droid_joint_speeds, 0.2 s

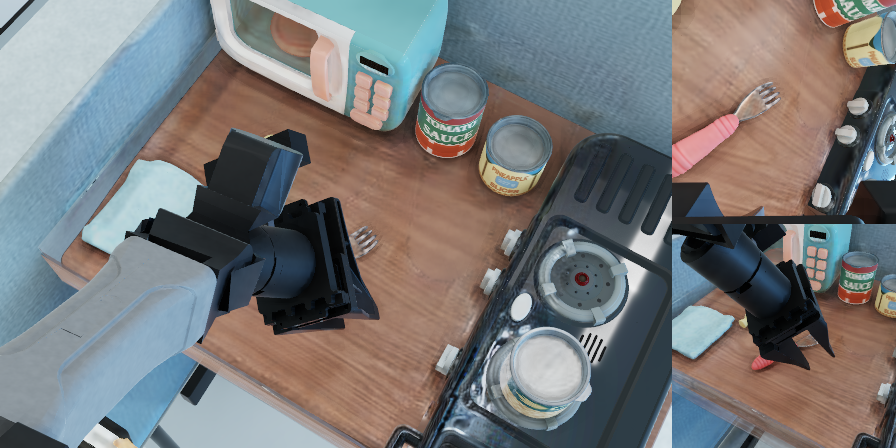R joints 7 75 34 -20 23 -38, 259 -60 62, 49 -33 -81, 47 -68 56, 35. Camera 39 -173 823, 35 21 -91, 51 -86 0

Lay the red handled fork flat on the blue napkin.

[0.05, 0.21, 0.35, -0.41, -0.04, 0.80, 0.52]
